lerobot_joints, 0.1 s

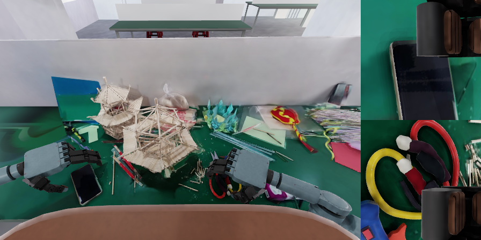R joints 100 -53 36 108 -37 8 -119, 275 -168 67, -4 5 -100, -80 -59 0, 81, tips -76 -62 116, -95 -154 118, -72 -168 115, -14 -82 62, 5 -92 54. L joints -61 -42 -123 100 -137 -70 -89, 312 390 64, -3 1 -100, 81 -58 -3, 119, tips -79 56 118, -106 188 105, -81 201 100, -12 82 61, 8 91 52. Torso joints 24. Base. Camera 57 -2 600, 72 -1 -70, -1 -100 0
{"right_j1.pos": 99.7, "right_j2.pos": -53.3, "right_j3.pos": 36.3, "right_j4.pos": 107.6, "right_j5.pos": -37.4, "right_j6.pos": 7.7, "right_j7.pos": -118.9, "right_grip.pos": 56, "right_thumb_x.pos": -75.5, "right_thumb_y.pos": -61.9, "right_thumb_z.pos": 116.3, "right_index_x.pos": -94.9, "right_index_y.pos": -153.8, "right_index_z.pos": 118.4, "right_middle_x.pos": -72.3, "right_middle_y.pos": -167.7, "right_middle_z.pos": 115.0, "right_ring_x.pos": -14.1, "right_ring_y.pos": -81.6, "right_ring_z.pos": 61.9, "right_little_x.pos": 5.4, "right_little_y.pos": -92.2, "right_little_z.pos": 53.6, "left_j1.pos": -61.2, "left_j2.pos": -42.3, "left_j3.pos": -122.8, "left_j4.pos": 100.1, "left_j5.pos": -136.8, "left_j6.pos": -70.1, "left_j7.pos": -89.5, "left_grip.pos": 81, "left_thumb_x.pos": -79.2, "left_thumb_y.pos": 56.1, "left_thumb_z.pos": 118.0, "left_index_x.pos": -105.7, "left_index_y.pos": 188.2, "left_index_z.pos": 104.8, "left_middle_x.pos": -81.4, "left_middle_y.pos": 201.3, "left_middle_z.pos": 100.2, "left_ring_x.pos": -12.1, "left_ring_y.pos": 82.3, "left_ring_z.pos": 60.6, "left_little_x.pos": 8.4, "left_little_y.pos": 91.2, "left_little_z.pos": 52.1, "t1.pos": 23.9, "forward.pos": 0.0, "left.pos": 0.0, "turn_left.pos": 0.0}

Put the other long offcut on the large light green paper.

{"right_j1.pos": 104.3, "right_j2.pos": -57.6, "right_j3.pos": 29.7, "right_j4.pos": 105.3, "right_j5.pos": -38.6, "right_j6.pos": 6.6, "right_j7.pos": -118.8, "right_grip.pos": 64, "right_thumb_x.pos": -75.9, "right_thumb_y.pos": -60.2, "right_thumb_z.pos": 117.2, "right_index_x.pos": -97.5, "right_index_y.pos": -158.6, "right_index_z.pos": 117.7, "right_middle_x.pos": -74.7, "right_middle_y.pos": -172.5, "right_middle_z.pos": 114.1, "right_ring_x.pos": -14.1, "right_ring_y.pos": -81.5, "right_ring_z.pos": 61.7, "right_little_x.pos": 5.4, "right_little_y.pos": -92.3, "right_little_z.pos": 53.7, "left_j1.pos": -61.2, "left_j2.pos": -42.3, "left_j3.pos": -122.8, "left_j4.pos": 100.1, "left_j5.pos": -136.7, "left_j6.pos": -70.1, "left_j7.pos": -89.5, "left_grip.pos": 82, "left_thumb_x.pos": -79.1, "left_thumb_y.pos": 56.4, "left_thumb_z.pos": 117.9, "left_index_x.pos": -105.7, "left_index_y.pos": 188.1, "left_index_z.pos": 104.9, "left_middle_x.pos": -81.4, "left_middle_y.pos": 201.3, "left_middle_z.pos": 100.3, "left_ring_x.pos": -12.1, "left_ring_y.pos": 82.5, "left_ring_z.pos": 61.1, "left_little_x.pos": 8.4, "left_little_y.pos": 91.4, "left_little_z.pos": 52.7, "t1.pos": 23.9, "forward.pos": 0.0, "left.pos": 0.0, "turn_left.pos": 0.0}
